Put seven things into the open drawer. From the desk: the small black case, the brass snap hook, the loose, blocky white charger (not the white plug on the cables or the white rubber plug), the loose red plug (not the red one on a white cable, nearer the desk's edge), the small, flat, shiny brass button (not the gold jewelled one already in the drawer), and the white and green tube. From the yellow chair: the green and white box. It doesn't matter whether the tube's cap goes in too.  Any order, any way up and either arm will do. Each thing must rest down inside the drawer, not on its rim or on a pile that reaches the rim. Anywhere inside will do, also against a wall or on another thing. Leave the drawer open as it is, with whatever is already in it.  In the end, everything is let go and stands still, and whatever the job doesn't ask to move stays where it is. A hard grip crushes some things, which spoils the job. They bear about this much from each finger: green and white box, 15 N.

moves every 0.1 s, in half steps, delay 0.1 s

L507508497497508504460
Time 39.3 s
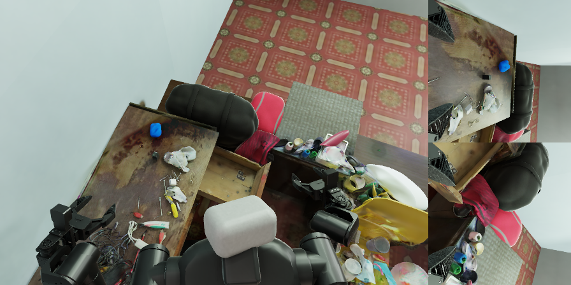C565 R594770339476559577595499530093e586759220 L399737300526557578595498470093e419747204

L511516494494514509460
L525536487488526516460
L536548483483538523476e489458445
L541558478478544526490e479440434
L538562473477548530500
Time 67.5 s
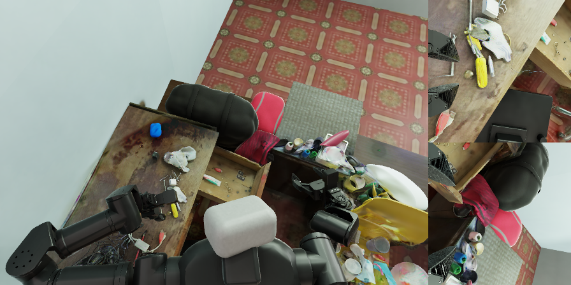C565 R594770339476559577595499530093e586759220 L444787296520598506523501403034e382689240

L519562496
L516550491
L514532491e504520511
L505514497e501498513
hold
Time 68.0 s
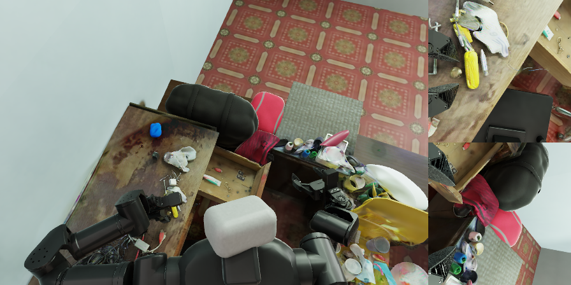C565 R594770339476559577595499530093e586759220 L447798296521598505523500403034e383704240

hold
hold
hold
L498500500500500502466
L498500500500500502466
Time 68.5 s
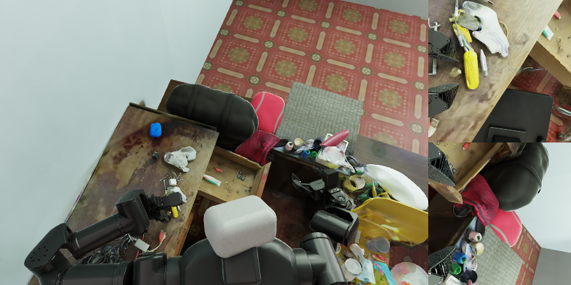C565 R594770339476559577595499530093e586759220 L447798296520598505523500403030e383703241

L503502496498500500476
L503502495498500498482
L503502495500500500482
L499502496500500500482
L501502496
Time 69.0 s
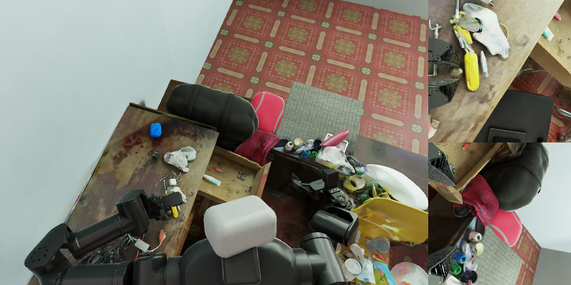C565 R594770339476559577595499530093e586759220 L447798296520598506523501403019e383703241

L501502496
L501502496
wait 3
L501502496
L501502496
L501502496
L501502496
L501502496
L501502496
L501502496
L501482496498502500490
L501462496
L508420518504510503490
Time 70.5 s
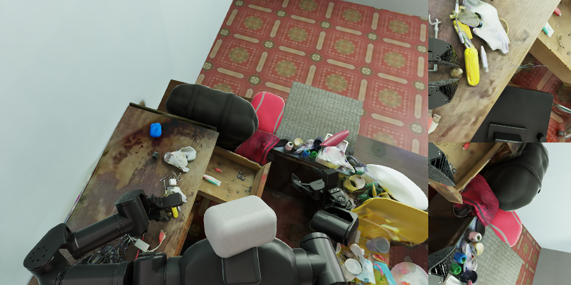C565 R594770339476559577595499530093e586759220 L447796294521598503523498403019e384703242

L517392528503518505490
L562412556505530503490
L597446574505536503490e549576629
L629478576500542502490e573562669
L635490588501546506490e589532678
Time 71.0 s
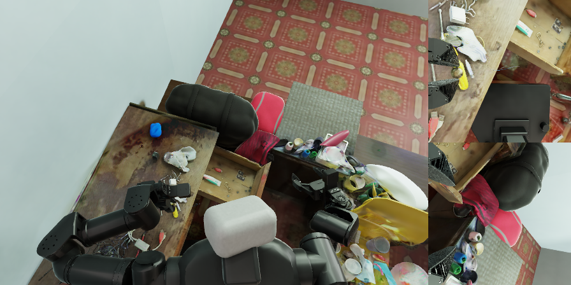C565 R594770339476559577595499530093e586759220 L459779303518598499503498400019e389710255

L625502584500544508490
L616504582501540506490
L613504583501538504490
L611504583501538504490
L608522580501546506490e605474581
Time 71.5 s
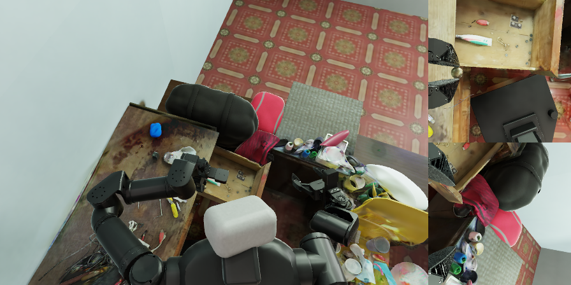C565 R594770339476559577595499530093e586759220 L490780323511599492466496406018e413714290

L605540575500552508490e611472572
L575566561500556510490
L552588544498560510490
L520614523498562510490
L503626507498560508490
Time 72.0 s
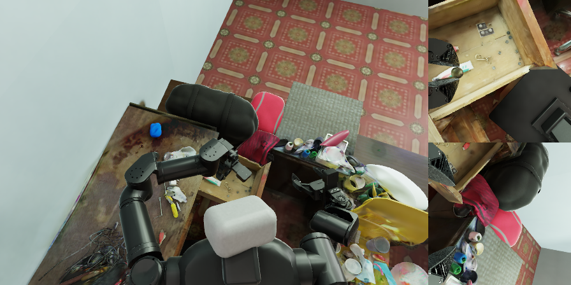C565 R594770339476559577595499530093e586759220 L510796337498599488424491436018e438713303

L489636494496548507490
L489636492496540507490
L486630487497524505490
L487620485500512502490
L488594489
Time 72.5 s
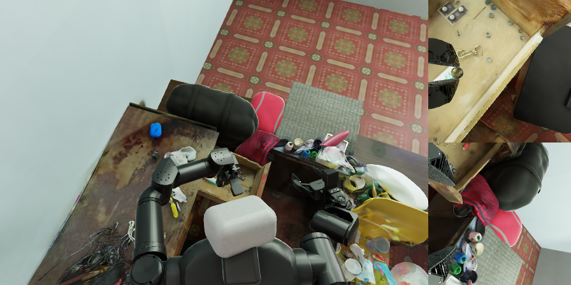C565 R594770339476559577595499530093e586759220 L508829336488599489407485468018e453723302

L492570488
L497542495
L499528496
L502512498
L504504499
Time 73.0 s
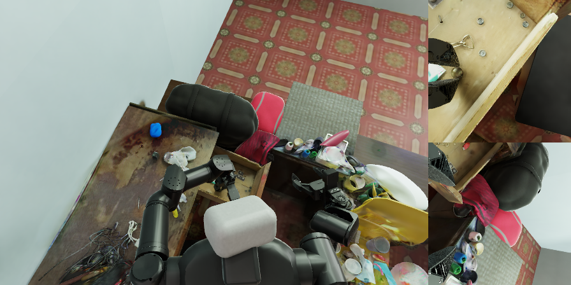C565 R594770339476559577595499530093e586759220 L506843334487599489406484469018e459729299

L506500499
L506500499
L504500499
L504500499
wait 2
L502500502500498500484
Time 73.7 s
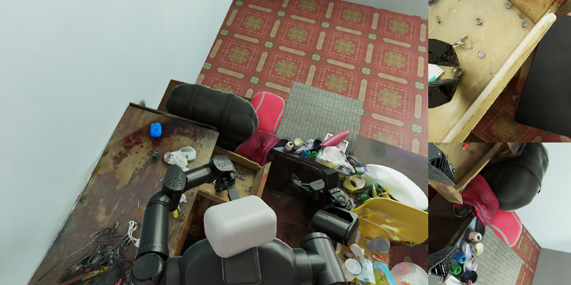C565 R594770339476559577595499530093e586759220 L506843334488599489406485469017e459729298

L500500502500500500484
L502500500500500500484
hold
L502496500500500500528
L502494500500500500528
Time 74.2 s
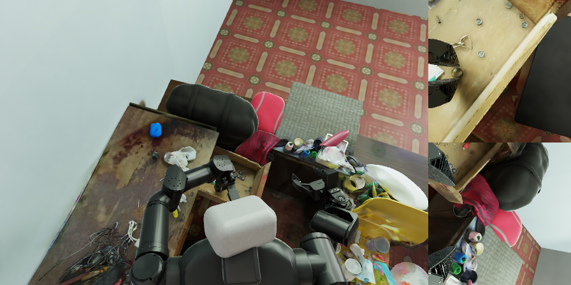C565 R594770339476559577595499530093e586759220 L506843334488599489406485469018e459729299

L500490502500500500524
L497488505500498500510
L500466508
L504448509
L511412515500504500500e466472515
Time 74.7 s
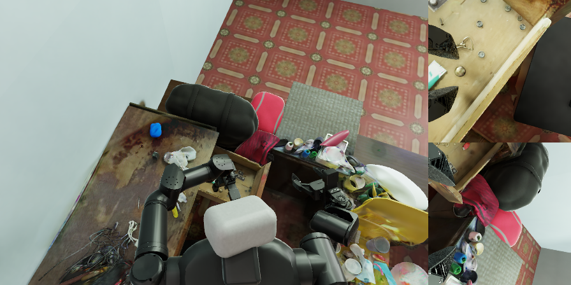C565 R594770339476559577595499530093e586759220 L507839334488599488406485469043e457727300

L513386517498508500500e465462519
L518368520496524497500
L512364519494540499500
L508372518492552500500
L505380515490558500500
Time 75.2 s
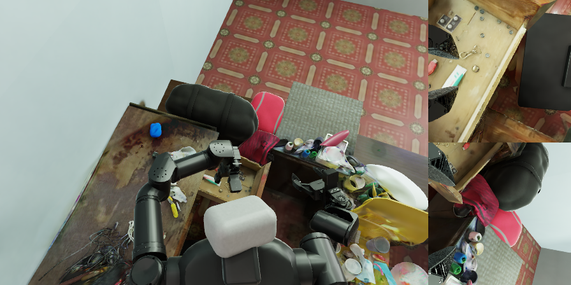C565 R594770339476559577595499530093e586759220 L509810336484598486402483492043e452715305

L494394511490560500500
L481406512490560500500
L461424508489560502500
L446438505489560502500
L422458500489560502500e503456507
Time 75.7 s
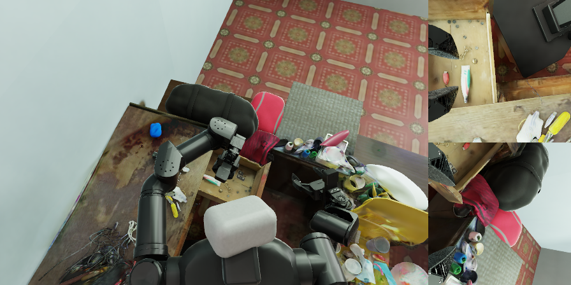C565 R594770339476559577595499530093e586759220 L504785336477596486413486548043e459702309

L411468498489560502500e486456507
L384474496495560505500
L429490499493536503500
L404486498491550502500e468380497
L364484496487568505500e425392488
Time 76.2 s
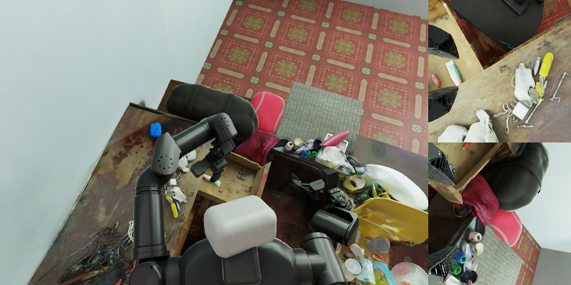C565 R594770339476559577595499530093e586759220 L489781334473596489439492579043e456689310

L330480491485582505500e378400476
L325482488483582505500e366398466
L328484484483580503500e368392456
L355488480485564503500e395408457
L386496470485544505500e424432464
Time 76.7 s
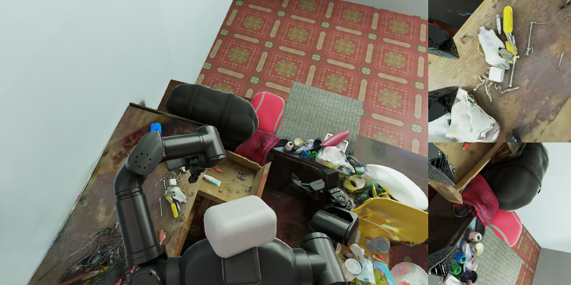C565 R594770339476559577595499530093e586759220 L465782335469595496474495597043e443675307

L436500472491518504500e465468480
L479500492
L496498501
hold
hold
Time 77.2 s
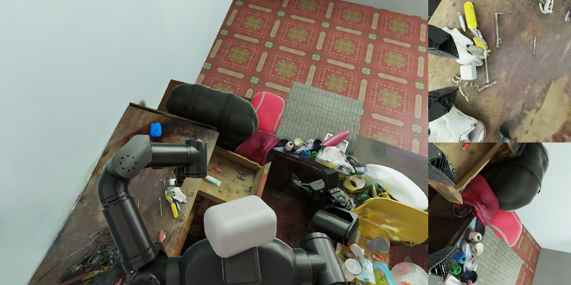C565 R594770339476559577595499530093e586759220 L454782331467594496488500599043e433667303

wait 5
L494510499502496488493
L488520499503494476493
L480538496504492470495
L477552493503490468500
L482550488500492480500
